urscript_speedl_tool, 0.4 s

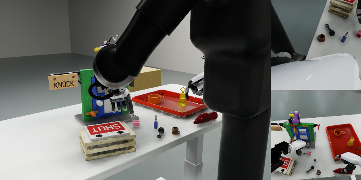R 236 285 939, -44 65 -63, -82 -1 57, 55, tips -28 97 193, -35 176 214, -42 112 160, -63 117 152, -84 123 145. L -12 341 920, 50 86 10, -16 -2 99, 36, tips 22 116 189, 23 188 198, 32 129 148, 54 134 141, 75 138 136. Camera 391, 0 25 97, 100 0 0

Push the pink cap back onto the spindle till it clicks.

speedl(in_tool([0.000, 0.000, 0.000, 0.00, 0.00, 0.00]), a=5) # right
rq_move(92) # right
set_thumb([0.000, 0.000, 0.000]) # right
set_index([0.000, 0.000, 0.000]) # right
set_middle([0.000, 0.000, 0.000]) # right
set_ring([0.000, 0.000, 0.000]) # right
set_little([0.000, 0.000, 0.000]) # right
speedl(in_tool([0.017, -0.002, 0.008, 0.01, 0.02, -0.04]), a=5) # left
rq_move(137) # left
set_thumb([0.000, 0.000, 0.000]) # left
set_index([0.000, 0.000, 0.000]) # left
set_middle([0.000, 0.000, 0.000]) # left
set_ring([0.000, 0.000, 0.000]) # left
set_little([0.000, 0.000, 0.000]) # left
